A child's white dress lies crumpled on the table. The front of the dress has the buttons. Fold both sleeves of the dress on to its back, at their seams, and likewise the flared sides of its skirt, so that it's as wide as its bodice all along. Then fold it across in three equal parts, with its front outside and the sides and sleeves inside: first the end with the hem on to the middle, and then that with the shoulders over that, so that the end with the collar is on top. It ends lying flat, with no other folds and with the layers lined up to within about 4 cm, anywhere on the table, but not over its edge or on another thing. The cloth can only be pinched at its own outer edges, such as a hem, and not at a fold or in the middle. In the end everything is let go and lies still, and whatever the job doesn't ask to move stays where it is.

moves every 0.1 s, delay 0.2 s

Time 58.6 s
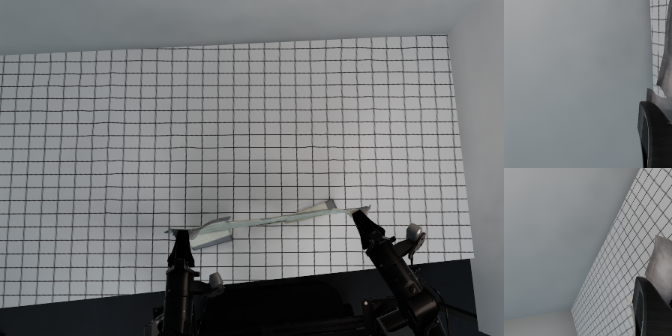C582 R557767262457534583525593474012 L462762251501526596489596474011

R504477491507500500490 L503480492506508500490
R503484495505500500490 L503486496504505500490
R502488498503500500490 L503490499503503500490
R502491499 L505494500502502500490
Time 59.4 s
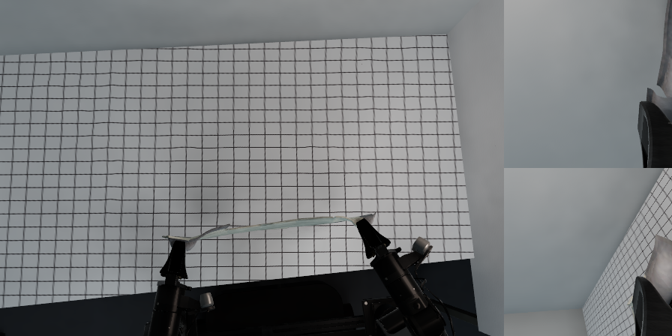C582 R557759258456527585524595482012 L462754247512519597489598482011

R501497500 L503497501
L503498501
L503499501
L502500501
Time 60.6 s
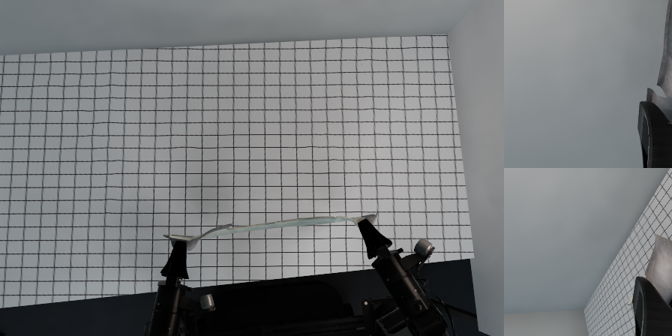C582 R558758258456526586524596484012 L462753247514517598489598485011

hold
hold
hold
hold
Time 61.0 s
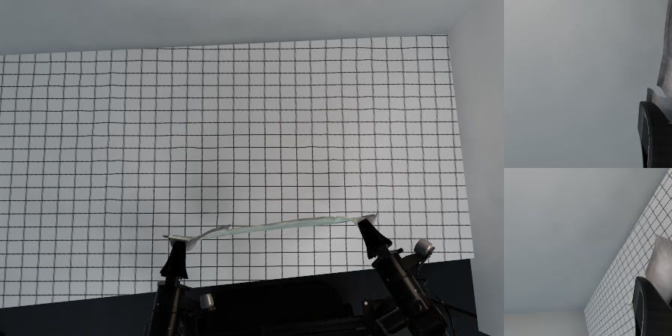C582 R558758258456526586524596484012 L462753247513517598489598484011

hold
hold
hold
hold
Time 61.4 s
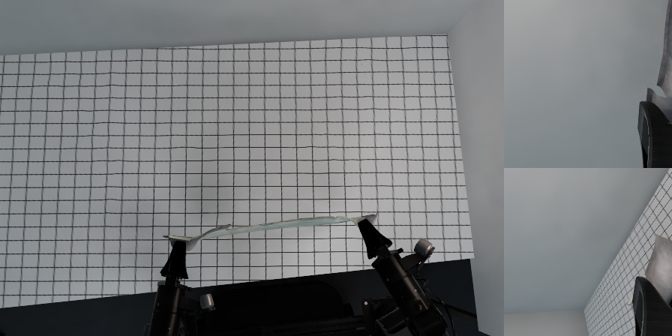C582 R558758258456526586524596484012 L462753247513517598489598484011

hold
hold
hold
hold
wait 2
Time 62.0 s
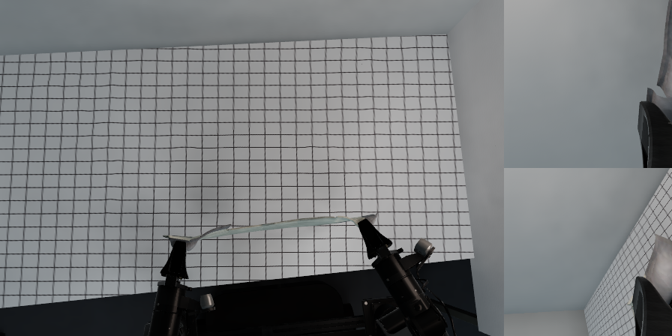C582 R558758258456526586524596484012 L462753247513517598489598484011

hold
R500502500 L500503501
R500504501 L500506501499499501490
R500509502499500500490 L500512502499498501490
R499515504498500499490 L499516503498497500490
R499518505497500499490 L499520504497496500490
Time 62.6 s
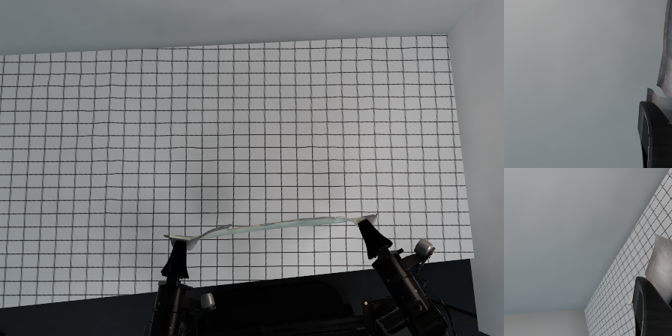C582 R558758258456526586524596484012 L462754247512518598488598484011

R499519505497500500490 L498522504497496500490
R499519508496500500490 L497521508497493500490
R498519512496500500490 L497520511496491501490
R497517520495501500490 L497517519495487502490
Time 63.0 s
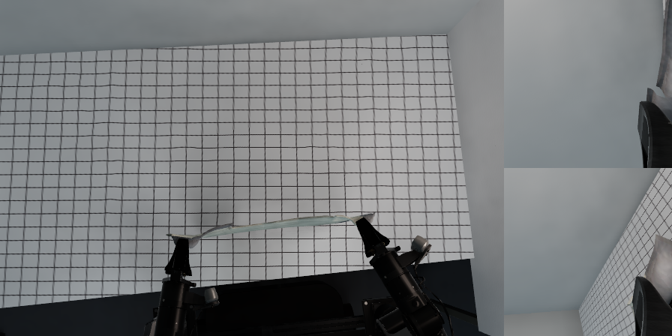C582 R558763259456529585525595481012 L462761248508521597488597480011

R496517526494501500490 L496515525494484503490
R496519533493502499490 L495513530494487502490
R495516536493501499490 L495510531494492500490
R495513536493501500490 L497509532494498498490
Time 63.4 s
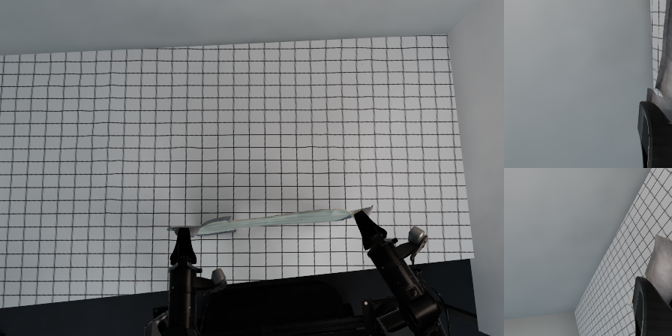C582 R557768263457533584525594476012 L461768255493527596487595472011

R496512537493500500490 L500508533494502498490
R496516537492500500490 L501509534494503498490
R496516537492499500490 L501510535495503497490
R495521538492499500490 L501512536495502497490
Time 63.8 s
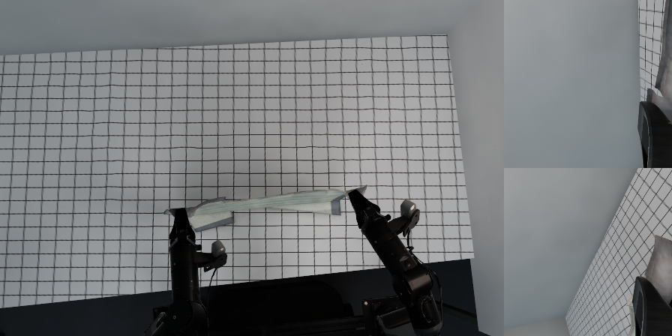C582 R556772275459540582526591468012 L459772265486535593489592464011

R495523539492500500490 L501514538495502497490
R495525539492500500490 L500513539495502497490
R496524540492500500490 L500513539495502498490
R497524541492500500490 L500514539496502498490
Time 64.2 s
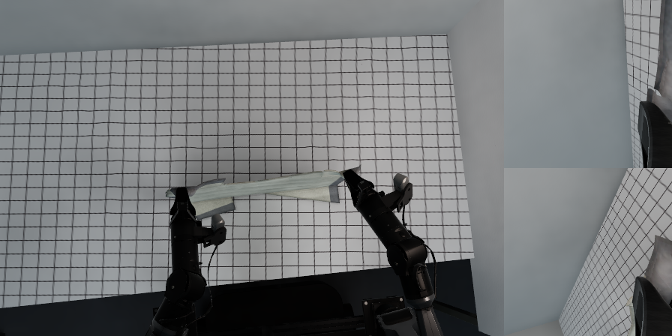C582 R554778287459547578527588462012 L458780278486543589489589455011

R496525540492500500490 L500515540496502497490
R498519526494500500490 L500507527498502497490
R498522524494500501490 L501508525499502497490
R498525526494500501490 L501511527498502497490
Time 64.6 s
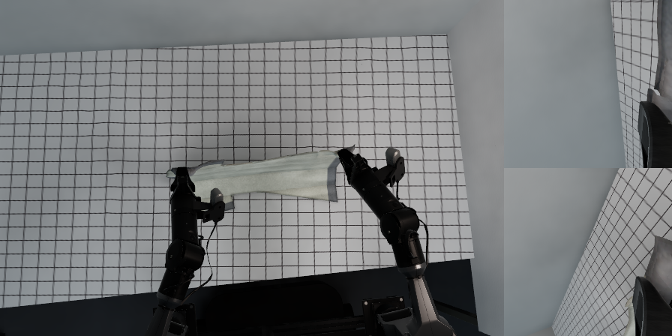C582 R553785300459553575528585455012 L457787290486551585489585448011

R498523523494500501490 L500509524
R498528524494500500490 L500513525499501498490
R498530526494500500490 L500515526499501498490
R498527523495500500490 L500512524
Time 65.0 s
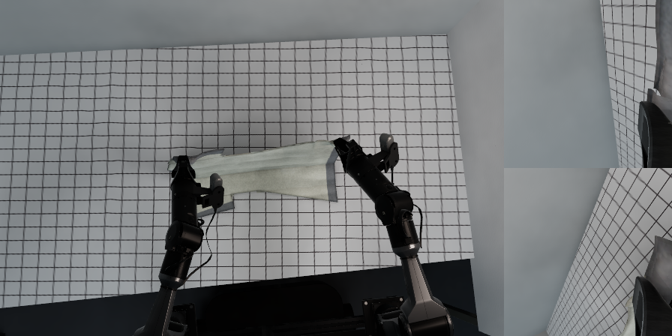C582 R552792307459557572528582451012 L457794298487555582490582443011

R498529525495500501490 L500514526499501497490
R498531527495500501490 L500516528498501497490
R499526525496501501490 L500513525499501497490
R500528526495501501490 L500515525499501497490
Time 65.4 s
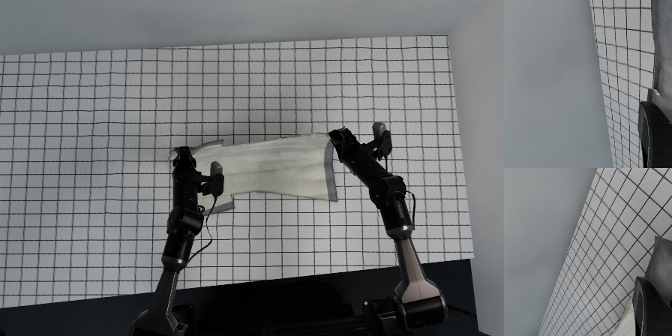C582 R551801314459561568529579446012 L457802305487559580490579440011

R499530528495501501490 L500516528499501498490
R500526524496501501490 L500512525
R499530524495501501490 L499514526500500498490
R499532526495500501490 L499516528500500497490
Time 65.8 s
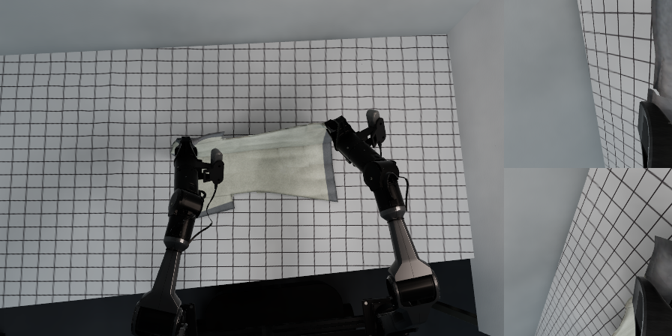C582 R550810323460564565530577443012 L456811313488564576490576435011

R499528522496500501490 L499512526
R499531522496500501490 L499516526502501498490
R498533523497500501490 L499519528503501498490
R498528521 L500514525503501498490
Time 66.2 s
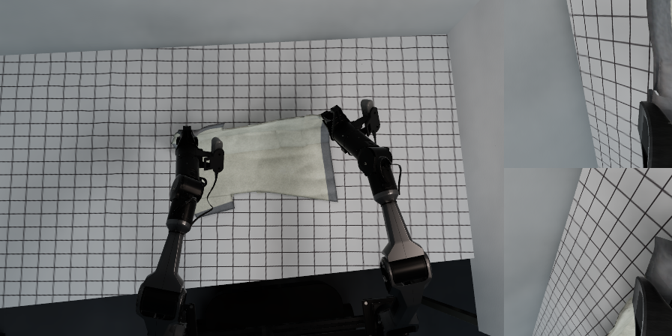C582 R549819331460566563530575441012 L456819320488567574491573432011

R498531522 L499516526504500498490
R498531526 L499517528504500498490
R499527523 L498513526505500498490
R499529524501501501490 L498516527505500498490
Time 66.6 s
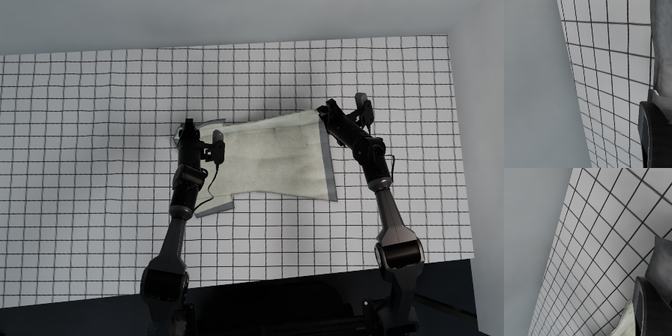C582 R548829337460568562530573439012 L456829327489567573491572432011

R498531525 L498518528505500498490
R498527523 L498514526505500498490
R497528523 L498515526504501498490
R497527523500501501490 L498513526504500498490
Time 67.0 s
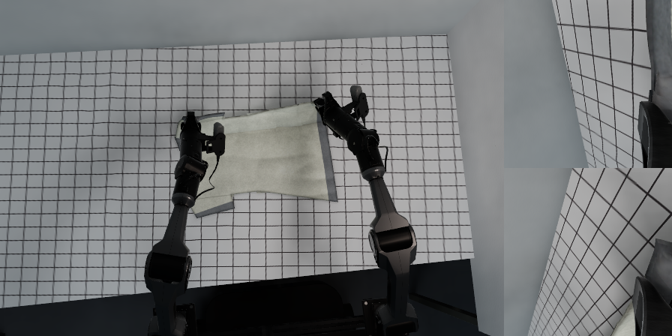C582 R547838345460567563530574440012 L456839334489567574491573433011

R497525521 L498511526505500498490
R498524517499500501490 L498507524505500498490
R498521513 L498503521505500498490
R498517510499499501490 L498499519505500498490
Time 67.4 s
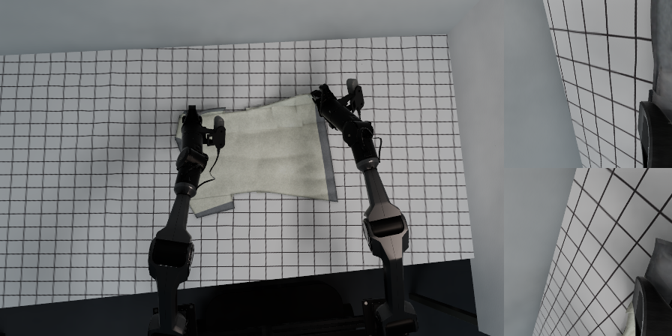C582 R546845354460565565528576441012 L455847341489566574491574433011

R499514508 L498496517505500498490
R500512507 L498494515505500499490
R501511505 L499493512504500499490
R501511504499500500490 L498492511504500498490
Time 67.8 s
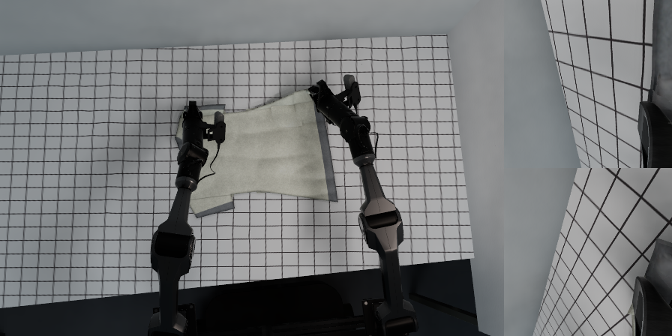C582 R545849358459564565528577443012 L455851345489565575491575434011

R501511504 L498493512504500498490
R501511505500501500490 L498494512504500499490
R501510504 L498493510504500499490
R501509501 L498491507503500498490
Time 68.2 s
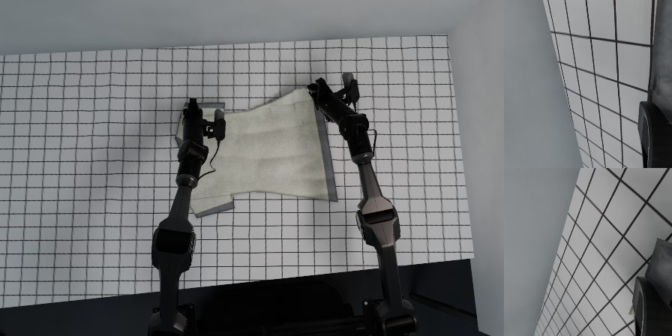C582 R544851360459563566528578444012 L455853348489564576490575435011

R501507498 L498489506503500498490
R500506497 L498488506503500499490
R500506497 L498489505503500498490
R500502499 L498490504503500498490
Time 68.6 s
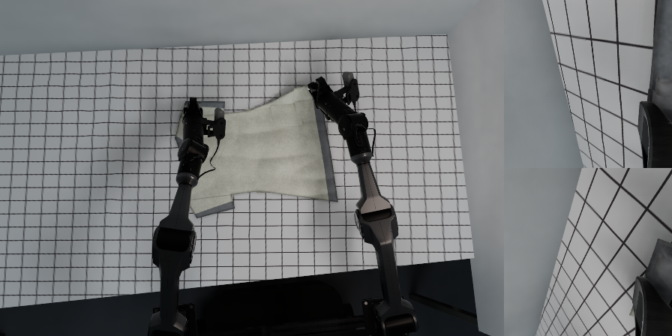C582 R545852361460563567528578444012 L455854349489564576490576435011

L499491503
L500492503
R500502499 L501493502
R500503499 L501494501
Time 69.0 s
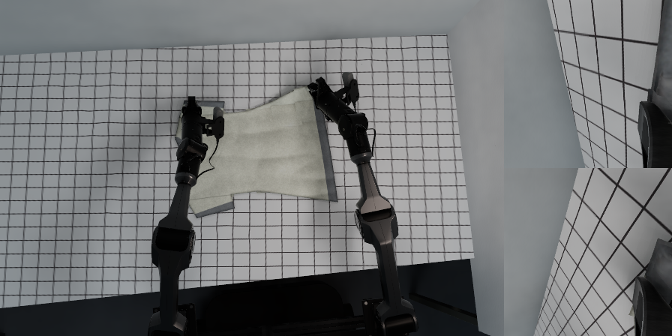C582 R545852361460563567528578443012 L454853350489563577491576436011

R500503499 L501495501
R501502500 L500496500
R501502500 L500496500
L500497500
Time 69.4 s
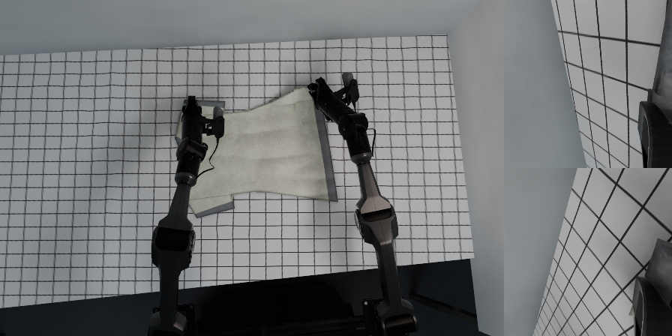C582 R545852361460563566528577443012 L455852350490562577491577437011

hold
hold
hold
hold
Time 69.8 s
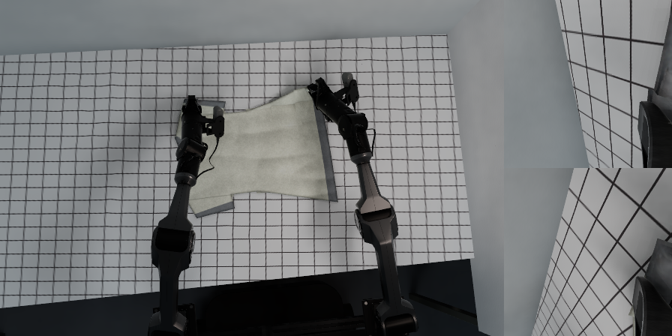C582 R545853361460564566528577443012 L455851350490562578491577437011

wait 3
R500498499500502499490 L500497499499499501490
R500495498499504499490 L500493499498498501490
R501491492496506497490 L500489494495495502490
R499485486494508495490 L501486488492493502490
R499486476493510495490 L502491478491493502490
R498491467493511495490 L506496471490494501490
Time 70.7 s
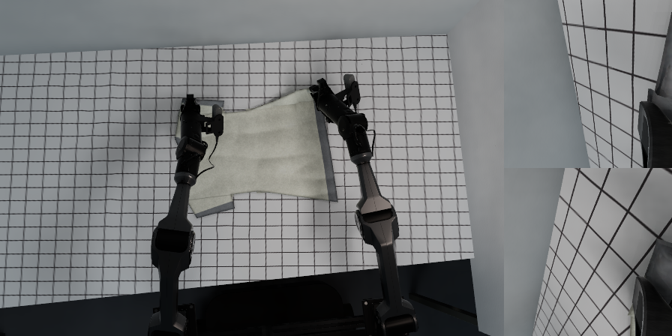C582 R546853359464567565526574438011 L453849350487564576493576435011

R499500465496511498490 L507506466491494500490
R500505467498510499490 L506514463492494499490
R500508472500509501490 L504520466494494499490
R499510476501508502490 L503521469495495500490
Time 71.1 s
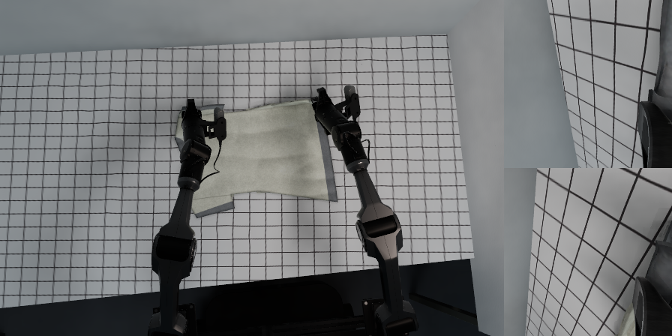C582 R547852348476575562521566428011 L455846342482569570497570429011

R497507484502505502514 L503517479497496500514
R496504490503503501514 L504512486499498500509
R496502493503501500528 L505510492500499500528
R496502493503500499519 L504510493501500500521
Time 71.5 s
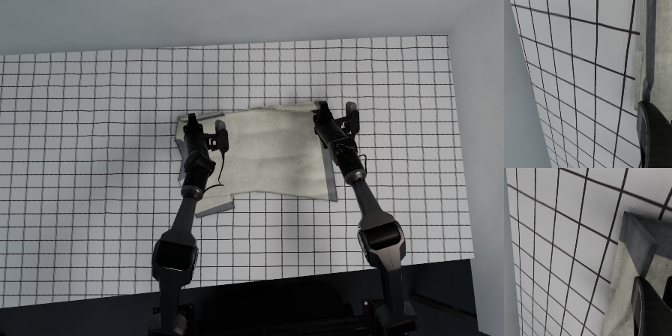C582 R548857341481576563513565425018 L455851332478573565502567425017

R496502487502499499510 L505511489499501500512
R497501480 L505512484
R497489475 L506502477
R497477474502498501500 L507492473498501500500
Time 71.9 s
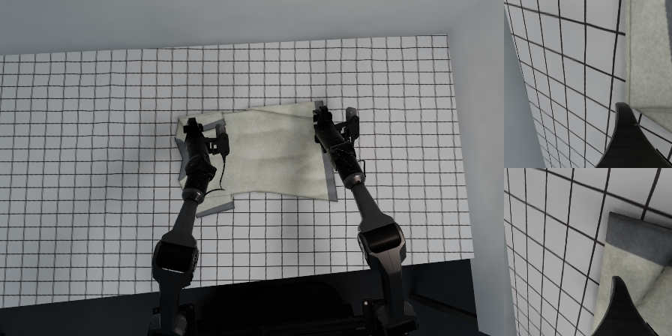C582 R549859337483575564512566425042 L455853330478573565503567426041

R497467475499499502500 L507479474497501499500
R497465477495500502500 L508472477497501498500
R497477473488502504500 L508480475492500495500
R498490469482503505500 L509492471487499493500
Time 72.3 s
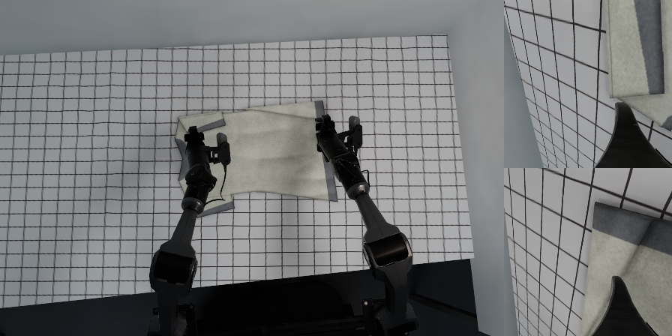C582 R550852330482575563511565425042 L457848323480574565503567425041

R499498468479504506500 L510505468483499490500
R501500468478504506500 L510510468480500488500
R502500468478505507500 L511509469480500487500
R503499468478505507500 L510508469480500486500
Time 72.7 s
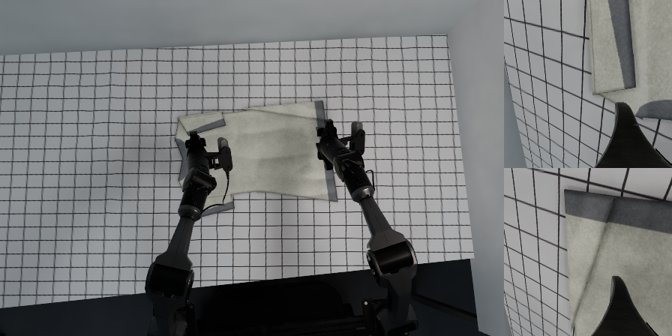C582 R549848321480585549504551414042 L460843315487582556509557418041

R502499468478505507500 L511507469480500486500
R501498467478505508500 L511507469480500486500
R501499467477506507500 L511506469480501486500
R501501467477506507500 L512506469479501485500
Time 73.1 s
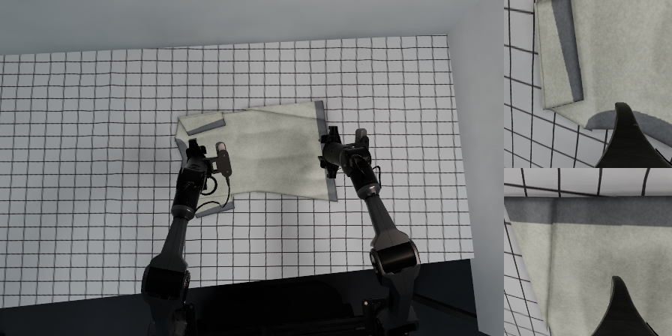C582 R550848311476593529497529404042 L463845306500593538518537409041

R501502466477506507500 L512506469479501485500
R502506465477506507500 L513507468479501485500
R502512461480504506500 L513511467479501486500
R502516457484503505500 L513513466480501487500
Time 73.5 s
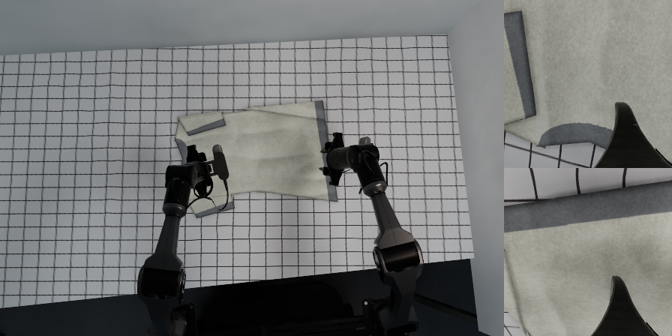C582 R551847302470595509489506401042 L466844298516597520523516404041

R501515465489502503500 L510513474484501491500
R501514466494501502500 L510517471487501493500
R502515467 L511522466489501495500
R502515468 L511522465490502496500
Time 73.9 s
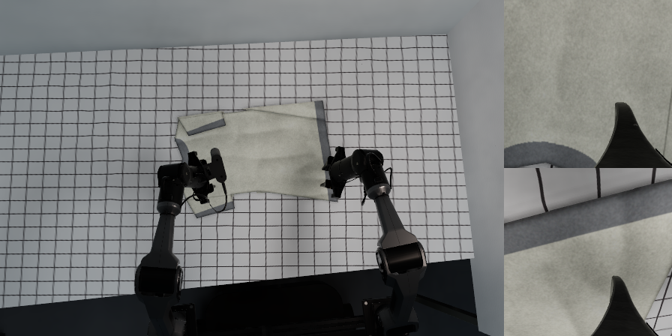C582 R552851290467594494485488402042 L469844291528596506525499403041

R500512476 L511518469494501497500
R499508484 L510515475497501498500
R497505488 L511515476
R497504489 L510513479
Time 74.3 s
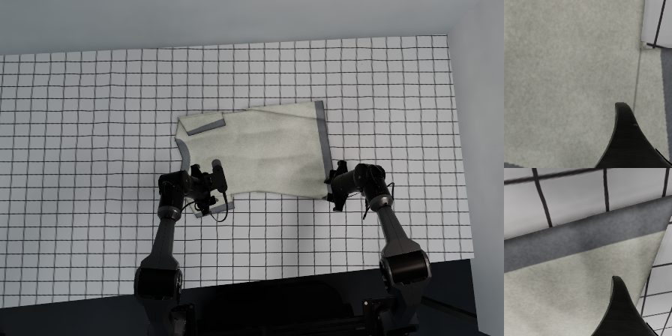C582 R554855281466594493484488402042 L471850281532595498525489404041

R497503490 L509511482
R496502492 L507509486
R496501493 L507508487
R496501495 L506508487
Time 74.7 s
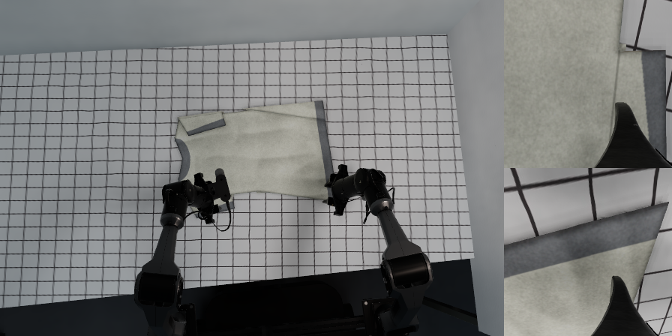C582 R554856279466594494484488402042 L473853276532595498525489404041

R496501495 L506508487
R496501495 L506508487
R496501495 L506508487
R497500496 L505506489
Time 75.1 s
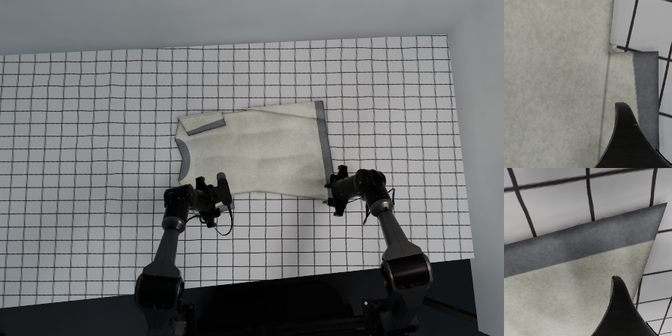C582 R554857278466594494484488402042 L474855273532595498525490404041

R498500498 L505505492
L504504493
L504503494
L503503494
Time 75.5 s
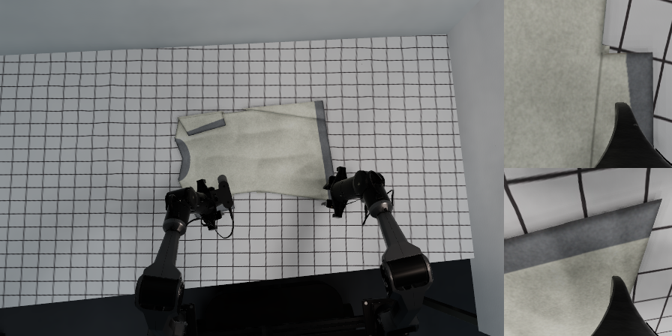C582 R553857277465594494485488402042 L475855272532595498524490404041

L503504493
L502503494
L502503496
L501501499
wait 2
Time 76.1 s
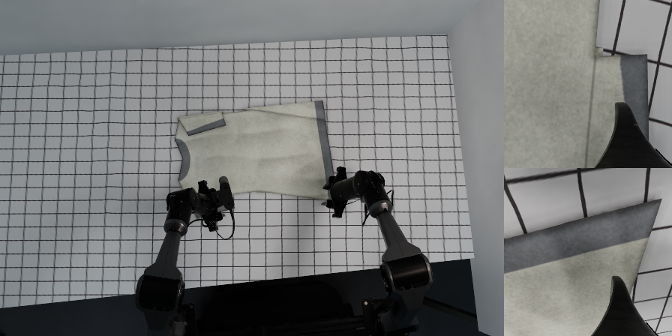C582 R553857277465594494485488402042 L475856271532595497524489403041

hold
R501502500 L501504499
R502505499 L502506499
R502507499 L503508499
R503509499 L504510499
R503509499 L504512499
R504510499 L503512499
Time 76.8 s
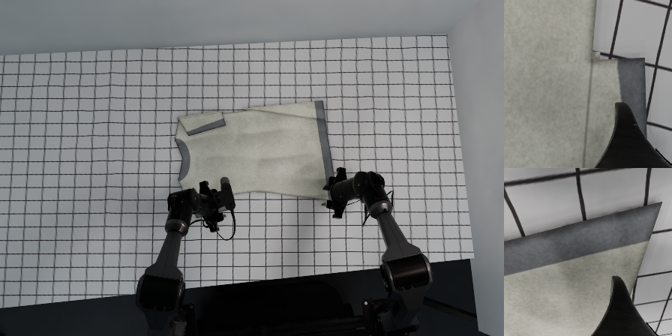C582 R553858277465594494485488402042 L476857270533594497523489403041

R504512499 L502512499
R503513500 L500513499
R503513500 L500512499
R503513500 L500512499
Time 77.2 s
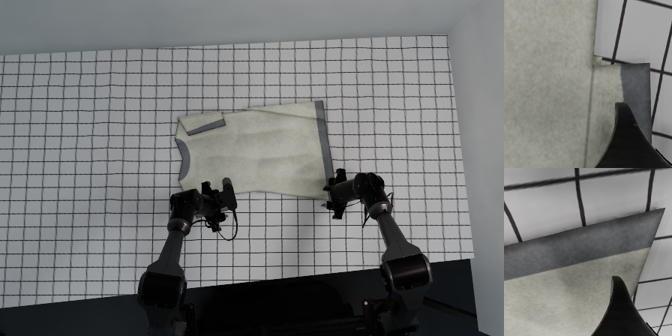C582 R553859277465594495486489402042 L477859270533594497523489403041

R503513500 L500512499
R503512500 L499511499
R503513500 L499511499
R503513500 L499512499
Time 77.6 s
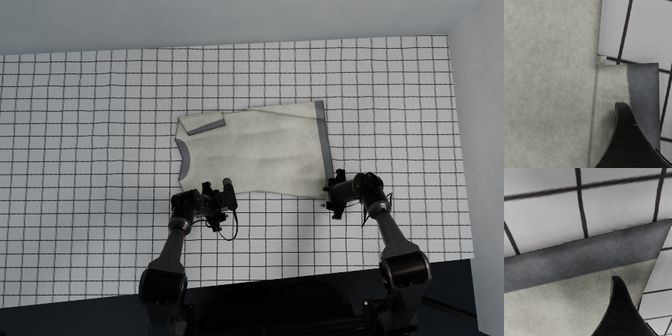C582 R553862277465594495486489402042 L477862271533594497523489403041

R503513499 L500512499
R503513499 L499512499
R503515498 L499514498
R500500500500500500500 L500500500500500500500
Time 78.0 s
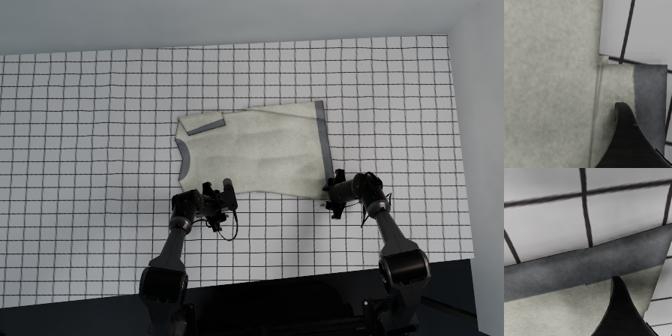C582 R553864277465594496486490401042 L478864271533594497523489403041

R500500500
hold
L500502500
R503501498499501499500 L498501500
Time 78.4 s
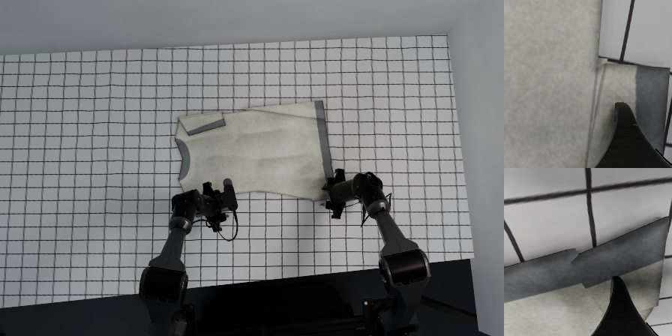C582 R553864278465593496486491401042 L478864271533594498522490403041

R505500497497502499500 L497500499499499501500
R505500497497501499500 L497500499
R504500497 L497500499
R504500497498500499460 L497500499499500501460
R504500497498500499460 L497500499499500501460
R504500498498500499472 L497500499499500501473
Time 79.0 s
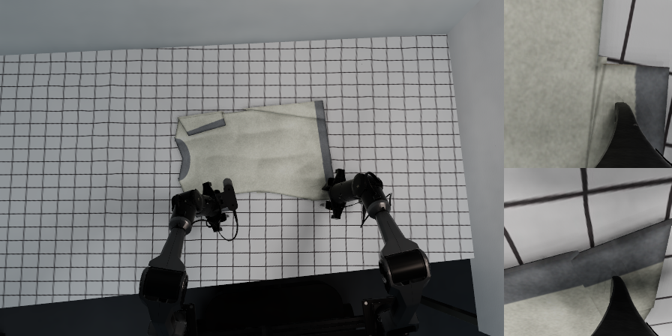C582 R553864277464593496485490402035 L478864271533594498523490403034

R504500498499500499489 L498500499499500501489
R503500499499500499489 L498500499499500501489
R503500500500501500489 L499500499499500500489
hold
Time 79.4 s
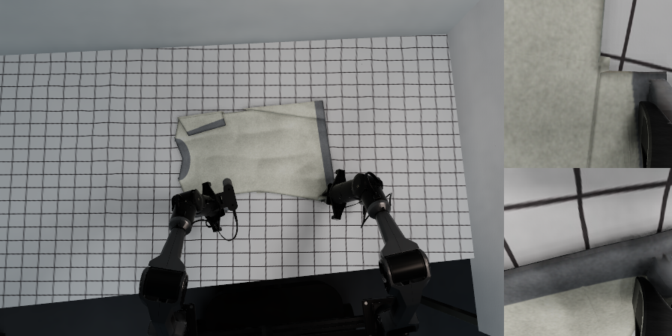C582 R553864277465594495485489402012 L477864271532595498523489403012

hold
hold
hold
hold
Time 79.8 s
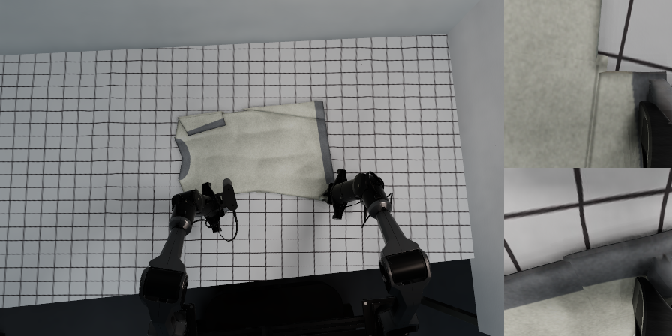C582 R554864277465594495484489402012 L477864270532595497523489403012

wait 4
R499496502501499497490 L500495501501501502490
R499491503501498494490 L500490502501502504490
R498481506502495490490 L499480506501503506490
R497473508502492486490 L499470509502504508490
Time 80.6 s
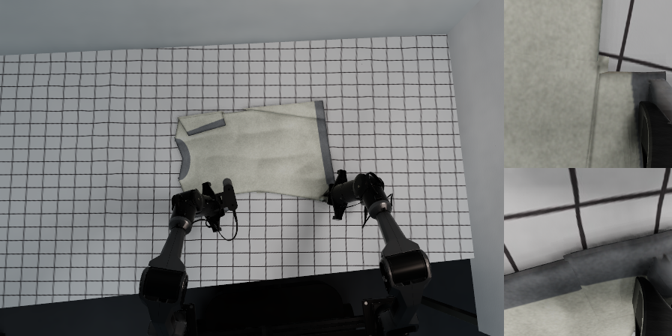C582 R554863277466594495484489402012 L477863270532595497523489403012

R496469512500489486490 L499465514500506508490
R497468515499488486490 L498465518498507507490
R497476521501488490490 L497472523498506505490
R497486524503488493490 L496483526497505503490
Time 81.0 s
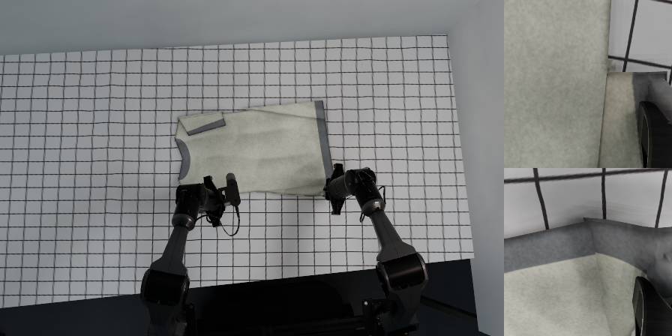C582 R554855281479598496491494401012 L477855275524597496518491402012

R496497527504489496490 L495496528499504501490
R496503529505489498490 L495503529502503500490
R496507525504491499514 L494507525503502500514
R497509520502492499500 L495507520503502500507
